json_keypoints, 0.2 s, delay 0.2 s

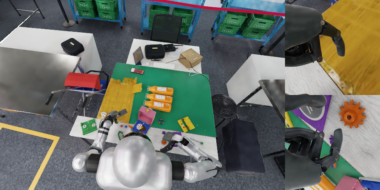R 273 -244 53, 0 2 -100, 49 87 2, 37, tips 16 98 123, 8 134 140, -4 97 79, -24 102 82, -45 98 76. L 448 223 82, 10 -30 -95, -99 -9 -7, 71, tips -6 -71 136, -7 -150 145, -11 -95 78, -31 -98 78, -52 -94 71. Camera -85 -23 1341, 54 2 -84, 8 -100 3
{"right": {"points": [272.5, -245.9, 173.2, 259.3, -268.7, 52.8, 286.9, -219.3, 53.7], "thumb": [16.0, 98.2, 123.3], "index": [8.2, 134.4, 140.1], "middle": [-4.2, 96.9, 78.6], "ring": [-23.8, 102.0, 82.3], "little": [-45.2, 98.5, 75.7]}, "left": {"points": [435.8, 259.4, 195.7, 402.3, 218.9, 78.6, 492.8, 227.0, 85.3], "thumb": [-6.5, -70.7, 136.3], "index": [-7.1, -150.2, 145.2], "middle": [-11.4, -95.3, 77.7], "ring": [-30.9, -98.3, 78.2], "little": [-51.6, -94.1, 71.3]}}

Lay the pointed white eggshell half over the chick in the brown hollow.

{"right": {"points": [272.7, -245.9, 173.3, 259.0, -269.5, 52.9, 287.5, -218.4, 53.8], "index": [8.2, 134.2, 140.0], "ring": [-23.8, 102.0, 82.2]}, "left": {"points": [450.1, 369.8, 180.4, 425.3, 321.5, 63.1, 515.0, 354.4, 69.7], "thumb": [-6.4, -71.2, 136.2]}}
